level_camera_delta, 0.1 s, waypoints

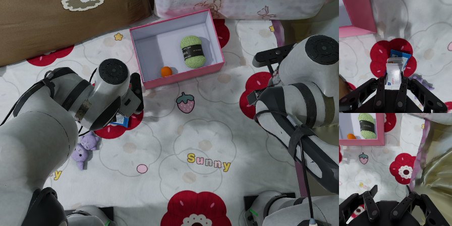R 294 912 252, 0 100 0, 97 0 25, 89. L -204 1042 260, -21 98 -1, 13 2 -99, 42. Camera 1111, 0 97 22, 100 0 0

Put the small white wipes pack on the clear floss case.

R500500500500500500501 L502509501500497499479
